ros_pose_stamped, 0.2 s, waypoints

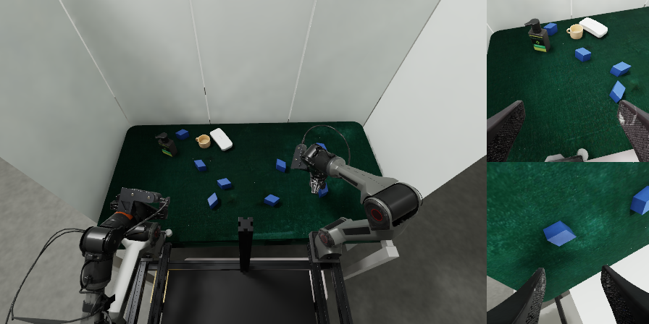R 219 -305 155, 21 -38 -90, 90 -28 33, 60. L 86 279 246, 79 -12 -61, -17 -98 -4, 100. Camera -242 -12 941, 56 0 -83, 0 -100 0
right_pose: {position: {x: 0.2195, y: -0.3046, z: 0.1546}, orientation: {x: 0.800, y: 0.558, z: -0.020, w: 0.221}}
right_gripper: {position: 0.0595}
left_pose: {position: {x: 0.0862, y: 0.2789, z: 0.2464}, orientation: {x: 0.892, y: -0.086, z: 0.443, w: 0.022}}
left_gripper: {position: 0.0998}

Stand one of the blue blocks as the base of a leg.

right_pose: {position: {x: 0.2130, y: -0.2998, z: 0.1330}, orientation: {x: 0.645, y: 0.697, z: -0.121, w: 0.288}}
right_gripper: {position: 0.0601}
